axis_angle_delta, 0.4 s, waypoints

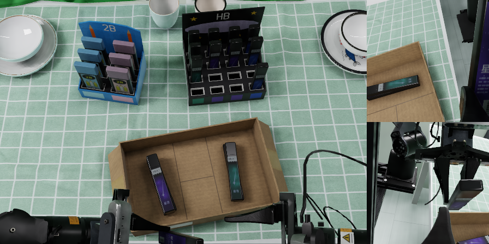R 70 -67 273, 9 94 -34, 96 1 29, 62. L 88 44 186, 6 -87 -48, -97 6 -23, 22. Camera 4 -2 851, 39 2 -92, 1 -100 -1

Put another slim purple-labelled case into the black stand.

right position: 0.0 0.0 -0.1; rotation: -0.30 0.68 0.67 0.3; gripper: 6.3
left position: 0.1 -0.1 0.6; rotation: -0.83 -0.56 -0.01 1.8; gripper: 0.0
